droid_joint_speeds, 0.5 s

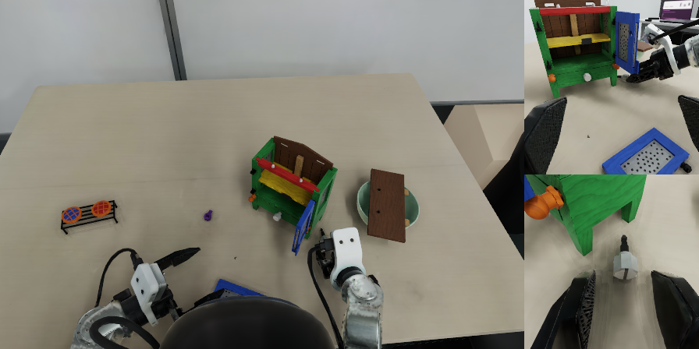R joints -17 3 -12 -18 -19 51 29, 350 -156 19, 85 16 -50, 18 -98 0, 39. L joints 3 33 5 -24 -32 11 -47, 253 77 125, 54 -84 -1, -84 -54 0, 81. Camera 19 2 671, 63 -3 -78, -2 -100 2

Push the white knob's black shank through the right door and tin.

[-0.09, 0.00, -0.02, 0.20, 0.02, -0.11, -0.05, 0.57, 0.00, 0.00, 0.00, 0.00, 0.00, 0.00, 0.00, 0.00]
